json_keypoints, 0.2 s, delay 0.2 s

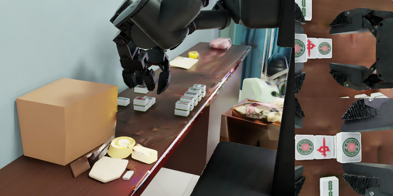R 353 -32 44, 0 48 -88, 100 1 0, 62. L 353 33 83, 0 -47 -88, -100 -2 0, 45. Camera -135 1104 478, 38 -86 -35, -92 -40 0
{"right": {"points": [353.1, -90.1, 149.5, 311.7, -32.8, 44.2, 393.5, -31.9, 44.4]}, "left": {"points": [352.7, 90.2, 188.3, 320.8, 32.8, 82.7, 385.7, 33.8, 82.5]}}

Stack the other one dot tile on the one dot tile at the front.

{"right": {"points": [353.5, -80.6, 120.7, 326.8, -23.3, 15.4, 379.4, -22.6, 15.6]}, "left": {"points": [351.0, 105.8, 191.7, 325.1, 48.1, 86.4, 377.6, 48.9, 86.1]}}
